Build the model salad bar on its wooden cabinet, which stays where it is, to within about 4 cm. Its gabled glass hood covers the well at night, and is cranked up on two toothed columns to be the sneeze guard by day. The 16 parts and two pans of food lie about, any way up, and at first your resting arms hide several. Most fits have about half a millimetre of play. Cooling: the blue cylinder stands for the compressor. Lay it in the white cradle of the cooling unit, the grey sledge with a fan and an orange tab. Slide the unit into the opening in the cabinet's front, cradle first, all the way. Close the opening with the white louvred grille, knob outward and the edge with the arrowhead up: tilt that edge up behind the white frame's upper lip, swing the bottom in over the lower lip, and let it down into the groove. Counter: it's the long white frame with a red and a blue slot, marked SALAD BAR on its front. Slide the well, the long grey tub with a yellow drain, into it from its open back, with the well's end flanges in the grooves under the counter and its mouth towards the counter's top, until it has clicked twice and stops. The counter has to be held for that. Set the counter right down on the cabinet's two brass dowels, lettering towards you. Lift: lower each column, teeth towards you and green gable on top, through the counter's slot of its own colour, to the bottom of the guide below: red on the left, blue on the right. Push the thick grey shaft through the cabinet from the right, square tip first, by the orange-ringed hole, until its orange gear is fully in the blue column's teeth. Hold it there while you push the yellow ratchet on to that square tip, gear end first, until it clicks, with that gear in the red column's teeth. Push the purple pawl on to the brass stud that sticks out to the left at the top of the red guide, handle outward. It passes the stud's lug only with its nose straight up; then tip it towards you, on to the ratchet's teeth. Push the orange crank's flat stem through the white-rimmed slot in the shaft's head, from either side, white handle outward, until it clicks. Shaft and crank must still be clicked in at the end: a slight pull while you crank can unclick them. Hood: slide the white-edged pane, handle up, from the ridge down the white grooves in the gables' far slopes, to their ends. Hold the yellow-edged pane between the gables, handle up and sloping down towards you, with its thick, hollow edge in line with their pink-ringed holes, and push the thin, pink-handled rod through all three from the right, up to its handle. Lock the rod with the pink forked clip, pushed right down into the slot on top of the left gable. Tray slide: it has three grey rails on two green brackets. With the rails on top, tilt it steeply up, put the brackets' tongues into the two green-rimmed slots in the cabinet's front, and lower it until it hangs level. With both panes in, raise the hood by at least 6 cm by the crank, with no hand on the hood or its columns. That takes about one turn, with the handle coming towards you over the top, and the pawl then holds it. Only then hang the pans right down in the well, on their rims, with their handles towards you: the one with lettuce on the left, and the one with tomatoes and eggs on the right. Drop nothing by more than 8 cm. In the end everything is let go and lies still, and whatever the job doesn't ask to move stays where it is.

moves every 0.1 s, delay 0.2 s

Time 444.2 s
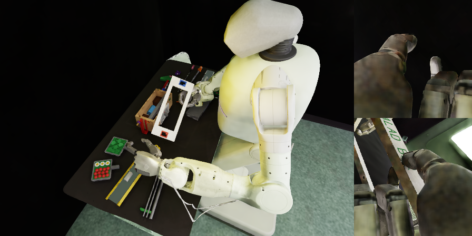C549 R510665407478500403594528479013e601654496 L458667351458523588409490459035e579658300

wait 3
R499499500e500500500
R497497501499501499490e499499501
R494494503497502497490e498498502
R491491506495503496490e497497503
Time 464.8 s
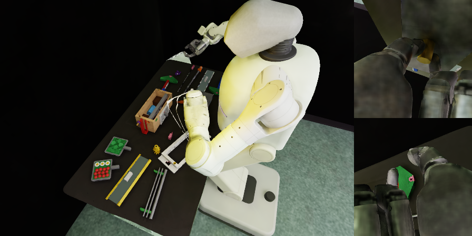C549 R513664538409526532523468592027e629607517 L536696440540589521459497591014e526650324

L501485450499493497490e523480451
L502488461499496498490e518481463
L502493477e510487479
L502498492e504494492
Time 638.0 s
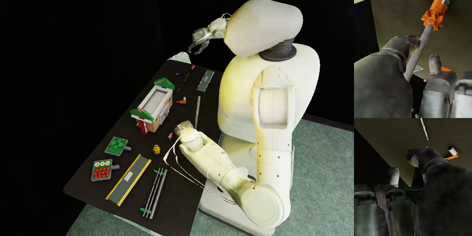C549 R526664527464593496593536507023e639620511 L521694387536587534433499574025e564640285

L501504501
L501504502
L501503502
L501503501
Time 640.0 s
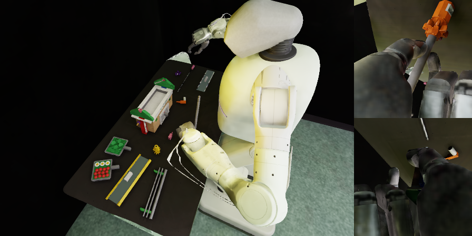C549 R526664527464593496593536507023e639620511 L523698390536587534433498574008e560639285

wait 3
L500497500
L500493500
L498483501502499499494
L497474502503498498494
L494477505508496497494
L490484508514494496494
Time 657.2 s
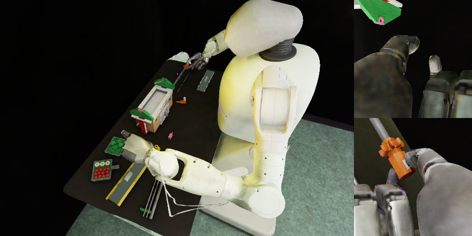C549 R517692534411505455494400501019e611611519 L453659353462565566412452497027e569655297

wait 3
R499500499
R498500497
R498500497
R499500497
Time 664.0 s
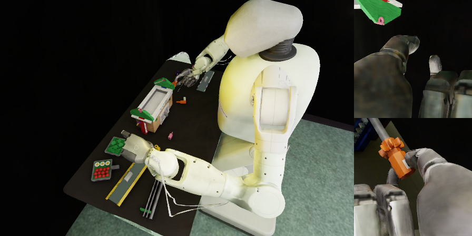C549 R496692486411503455495400502019e597612517 L453659353462565566412452497027e569655297

R499500496
R499500496
R499500496
R499500496
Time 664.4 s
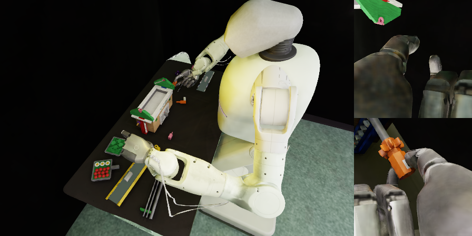C549 R496692485411503455495400502019e597612517 L453659353462565566412452497027e569655297

R498500496
R498500496
R499500496
R499500497
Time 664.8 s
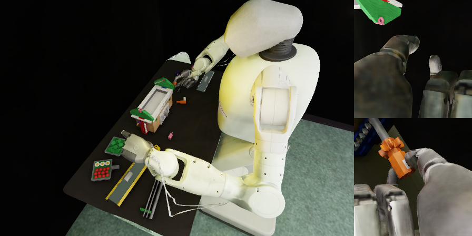C549 R495692483411503455495400502019e596612517 L453659353462565566412452497028e569655297

R499500498
hold
hold
hold
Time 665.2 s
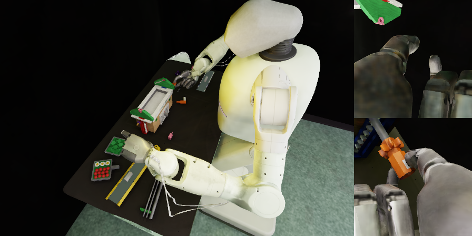C549 R495692482411503455495400502019e595612517 L453659353462565566412452497028e569655297

R500500498
R499500497
R499500497
R499500497
R499500496
R499500496
R499500496
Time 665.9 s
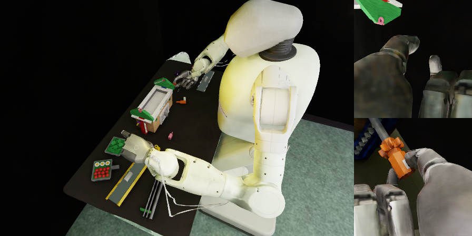C549 R494692481411503455495400502019e595613516 L453659353462565566412452497028e569655297

R499500496
R498500496
R498500496
R499500497
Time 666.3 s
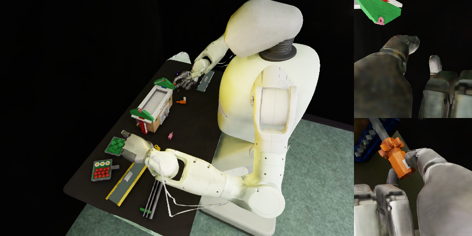C549 R494692480411503455495400502019e594613516 L453659353462565566412452497028e569655297

R499500497
R499500496
R499500496
R499499497
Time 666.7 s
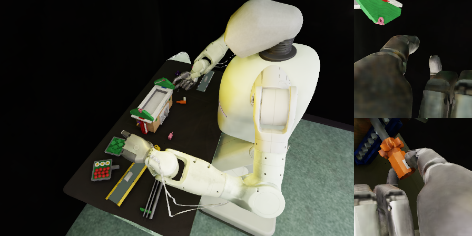C549 R493692479411503455495400502019e593613516 L453659353462565566412452497028e569655297

R499499496
R499500496
R498500495
R498500495
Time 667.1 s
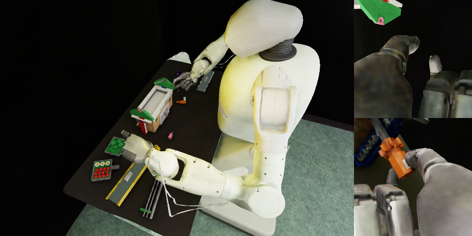C549 R493692478410504456495400502019e593613516 L453659353462565566412452497028e569655297

R499499496
R499499497
R499500496
R499500495
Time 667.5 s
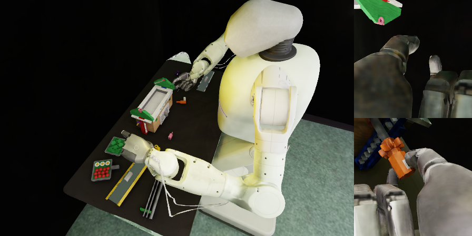C549 R492692476411504455495400502019e592614515 L453659353462565566412452497028e569655297

R499499496
R498499496
R498500495
R499500495
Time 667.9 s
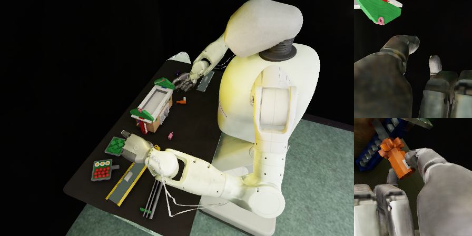C549 R492692475411504456495400502019e591614515 L453659353462565566412452497028e569655297

R499499496
R499499496
R499500496
R498500495
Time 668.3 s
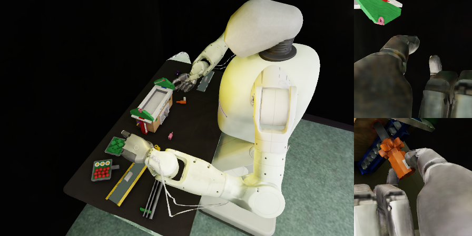C549 R491692474410504456495400502019e590614515 L453659353462565566412452497028e569655297

R498499495
R499499496
R499500496
R499500496
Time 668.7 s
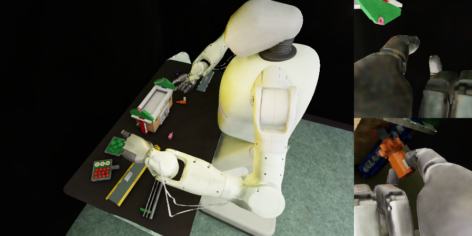C549 R491692472411504455495400502019e590614515 L453659353462565566412452497028e569655297

R499499497
hold
hold
hold
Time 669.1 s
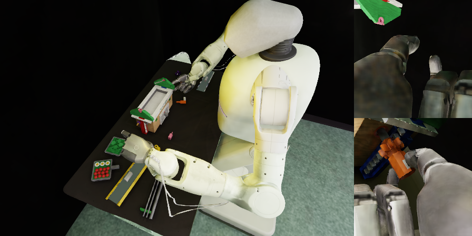C549 R490692472411504455495400502019e589615514 L453659353462565566412452497028e569655297

R499500497
R499500496
R499500496
R499500497
R499499497
R499499496
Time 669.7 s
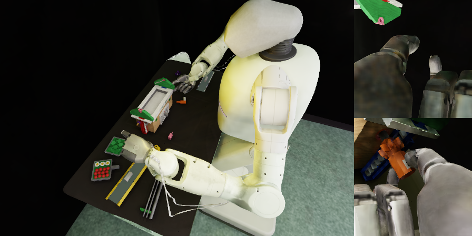C549 R490692470411503455495400502019e589615514 L453659353462565566412452497028e569655297

R499500496
R498500496500499499490
R498499496
R499499496499500498490
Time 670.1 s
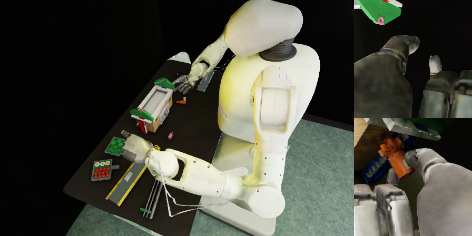C549 R489692469411504455495400502019e588615514 L453659353462565566412452497028e569655297

R499500496
R498500496499499499490
R499499497
hold
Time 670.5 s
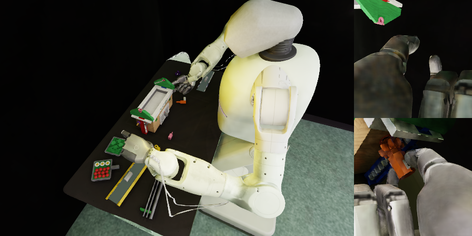C549 R489692468411506455492400502019e587615514 L453659353462565566412452497028e569655297

R500500500
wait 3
L502508507498503497500e497499499
L511528522492509490500e489496498
L522550533483514483500e483493496
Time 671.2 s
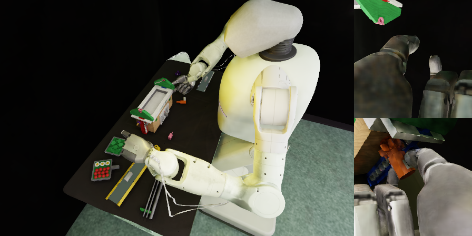C549 R489692468411506455492400503019e587615514 L454659353464566566412453498028e568655296

L532564531477517479500e478490494
L537564520475517479500e478488494
L534553507478513483500e482489495
L522532499485508489500e489492497
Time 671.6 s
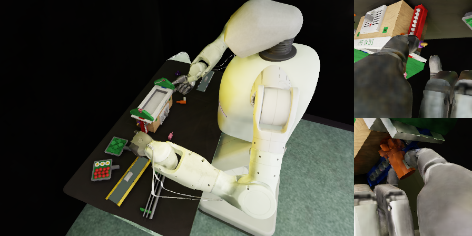C549 R489692468411506455492400503019e587615514 L465682365497587550405481526028e561652295

L508511498494503496500e495497499
hold
hold
hold
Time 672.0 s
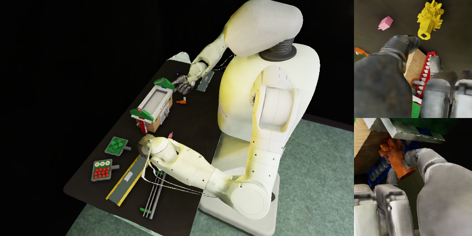C549 R489692468411506455492400503019e587615514 L472694366513593533407500537028e557649294

hold
L500501500499494501500
L501501499499488501500
L503501499500487501506
L503501500500487501506e514505501
L502501500500493500500e506501499
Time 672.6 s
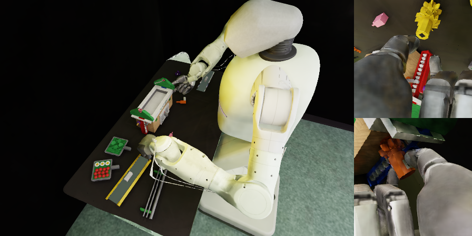C549 R489692468411506455492400503019e587615514 L472694366508594533404498527029e560651295

hold
hold
hold
hold
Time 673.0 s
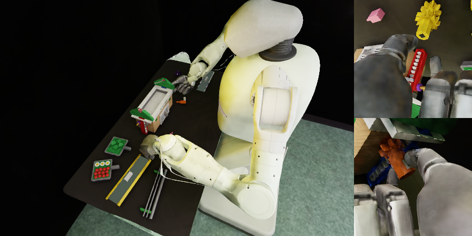C549 R489692468411506455492400503019e587615514 L473694366504594534402498518032e563652295

L501505502
L501509502
L501509502
L501508502
L501507503e497496497
L501506502e496495496
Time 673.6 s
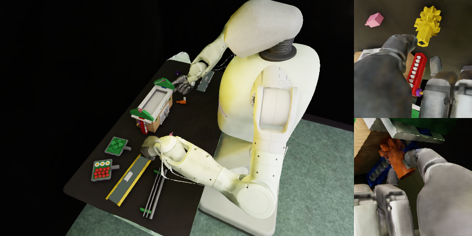C549 R489692468411506455492400503019e587615514 L473697366504594534402498518032e564653295

L500506501
L500504501
L500503501
L500504502
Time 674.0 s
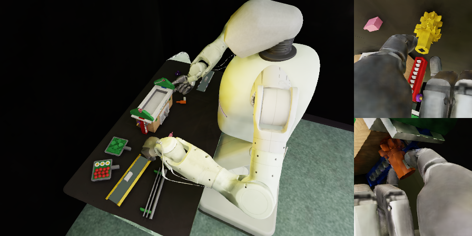C549 R489692468411506455492400503019e587615514 L474700367505594534402498518032e563652295

L500504502
L500503502e496495496
L500503502e496495496
L499503500
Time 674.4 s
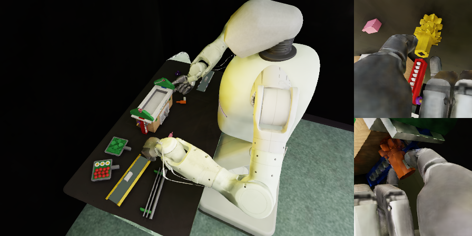C549 R489692468411506455492400503019e587615514 L474702368505594534402498518032e563652295

L499503501
L500503502
L500503501
L500503501
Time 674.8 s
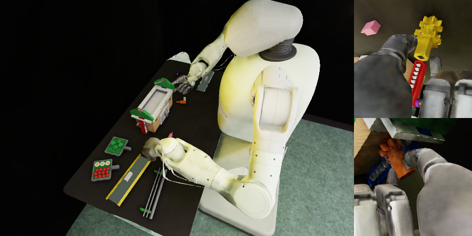C549 R489692468411506455492400503019e587615514 L474703368505594534402498518032e561652295

L500503502
L500502502e497496497
L500501502500500501488e496496497
L499500502500500501488
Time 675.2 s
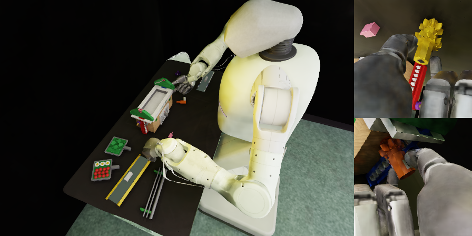C549 R489692468411506455492400503019e587615514 L474704369505594534402498518032e561652295

L499500503500500500494
L499500502500500500487
L499500500500500500487
L500500500500500500494
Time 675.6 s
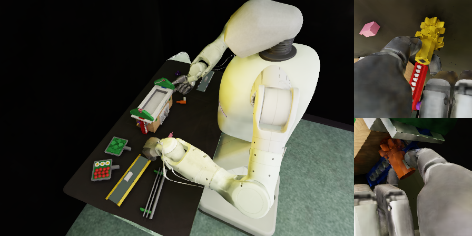C549 R489692468411506455492400503019e587615514 L474704370504594534402498518019e560651295

L500500500500500500494
L500500500500500500494
hold
hold
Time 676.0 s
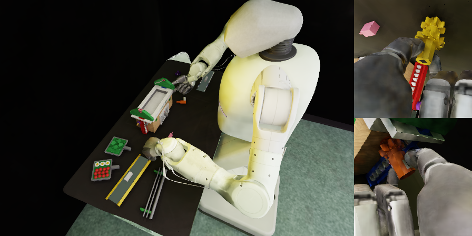C549 R489692468411506455492400503019e587615514 L474704370504594534402498518015e560651295

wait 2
L500496500
L500493500
L501483500500498499490
L502474499501497497490
L505479497504494492490
L507488496506491488490
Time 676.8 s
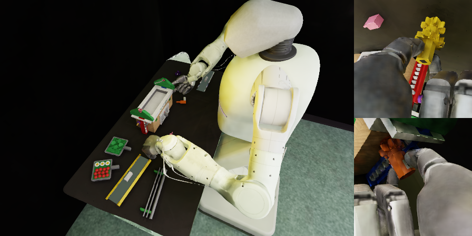C549 R489692468411506455492400503019e587615514 L474699370505594534401499517015e561651294

L507492498506490487490
L505492499506489487490
L502492500507489486490
L501493500507490486490
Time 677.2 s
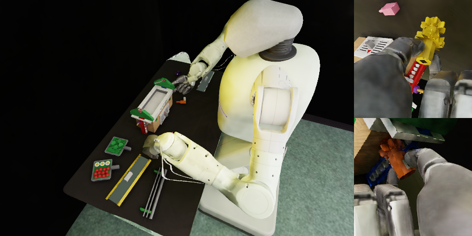C549 R489692468411506455492400503019e587615514 L477694368516589543401515504015e563653296

L500494501507490487490
L499495501507489487490
L497495502507489486490e470453460
L497496502507489486490e447405432
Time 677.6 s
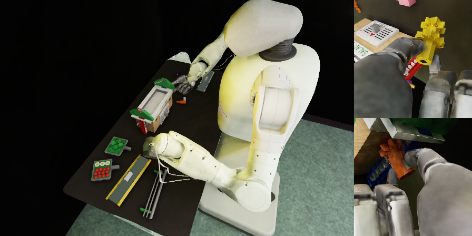C549 R489692468411506455492400503019e587615514 L477691368525579555407536491015e562656300

L495500492503488485490e453416453
L492499491503488485490e469448483
L492497499505489486490
L492497501506489487490
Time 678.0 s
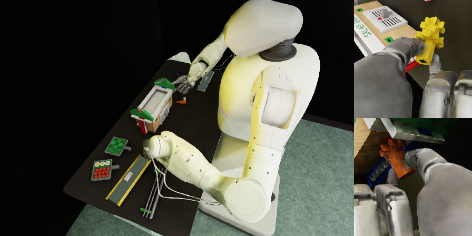C549 R489692468411506455492400503019e587615514 L476690370531566568419556482015e548634287

L491497502506489487490
L490498502506489487490
L488497503506489487490
L489499504506490487490
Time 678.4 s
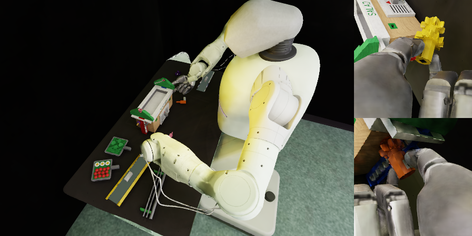C549 R489692468411506454492400503019e587615514 L473689370532553579437574476015e540624287

L487498504506490487490
L487499506507489487490
L486499507506490488490
L487502506506491488490
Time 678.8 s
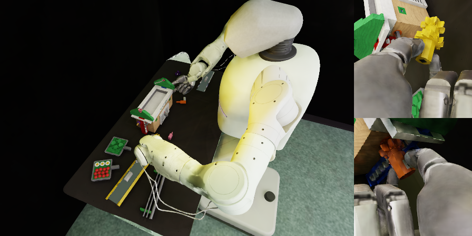C549 R489692468411506454492400503019e587615514 L469689372528538588458587476015e533619289

L490500504504494493490
L492501505503495493490
L490501505504493491490
L489500506504493492490
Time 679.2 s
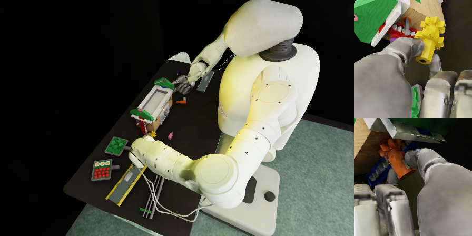C549 R489692468411506454492400503019e587615514 L464690374522528594474594478015e528618293

L490501505504494493490
L491502505503496494490
L493502504502497495490
L493501504502496495490
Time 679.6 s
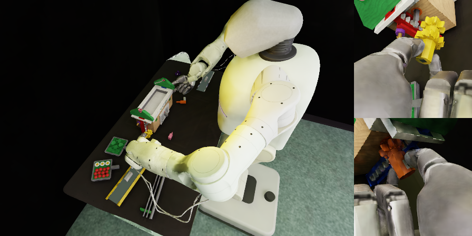C549 R489692468411506454492400503019e587615514 L460691376515520597488598482015e523616297

L494501504502496496490
L495500503502498497490
L495501502502498497490
L495501503501498498490
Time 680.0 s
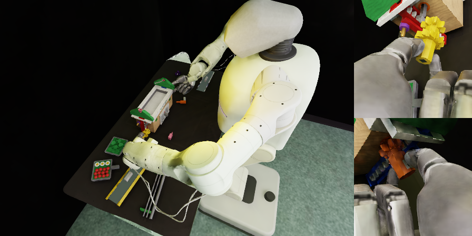C549 R489692468411506454492400503019e587615514 L457691377512516598495599484015e520615301

L496501503501498498490
L496500502501498498490
L497500502501499498490e493493509
L497501502501499498490e492493509
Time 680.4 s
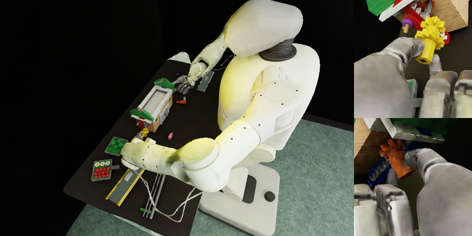C549 R489692468411506454492400503019e587615514 L455692378509514599500599486015e518614303

L496500503501499498490
L496500502
L497501502501499499490
L497501502501498498490
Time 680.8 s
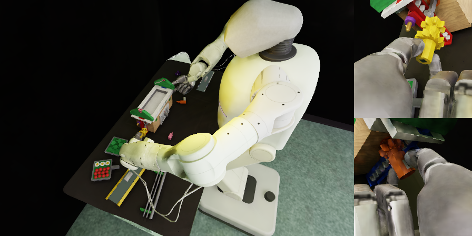C549 R489692468411506454492400503019e587615514 L454692378508512599503599487015e516613306

L497501502501498498490e493493509
L497501502501499498490e492491511
L496499503501499499490
L497500502501499498490
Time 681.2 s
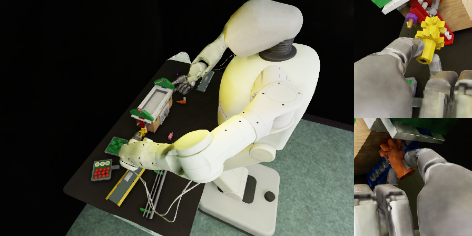C549 R489692468411506454492400503019e587615514 L453693379506511599506599489015e515612308

L498501501
hold
Le497495504
Le498495503
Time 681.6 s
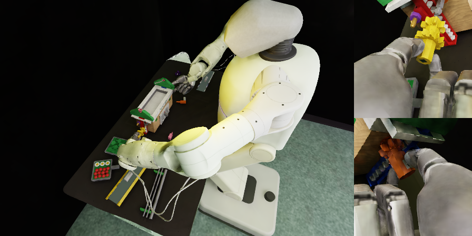C549 R489692468411506454492400503019e587615514 L452693379505510599508599490015e513612310

hold
hold
hold
hold
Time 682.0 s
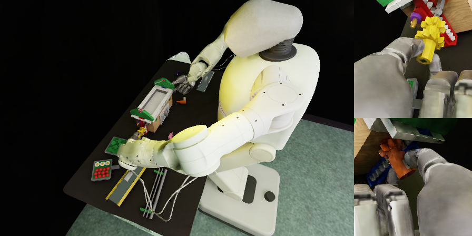C549 R489692468411506454492400503019e587615514 L452693380505509599508599490015e513611311

L501500501
L502500502
L502500503
L501500503
L501500503e496491506
L501499504500499500490e495489507
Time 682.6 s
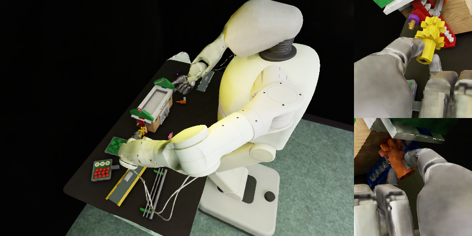C549 R489692468411506454492400503019e587615514 L452693380505510599508599490015e513610311

L500498504
hold
hold
hold
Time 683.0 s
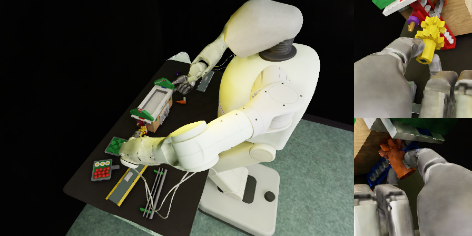C549 R489692468411506454492400503019e587615514 L453693382504510599508599490015e512608313

hold
L501500501
L501500503
L501499503
L501499503
L501499503e496492507
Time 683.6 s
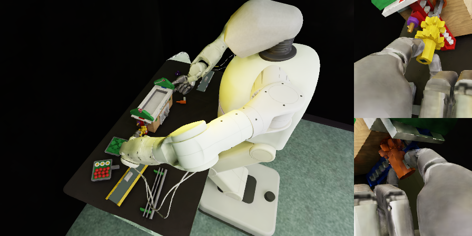C549 R489692468411506454492400503019e587615514 L453693382504510599508599490015e512608313

L502500503e496491508
L501499504
L501500503
L501500503
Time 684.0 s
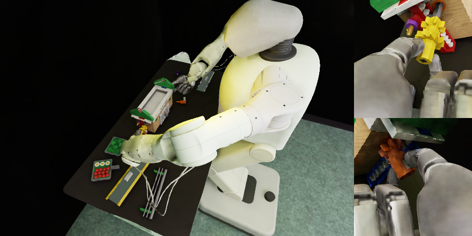C549 R489692468411506454492400503019e587615514 L454693383504510599508599490015e511606315

L502499504
L502499504e497493507
L502499503e496492509
L502499504
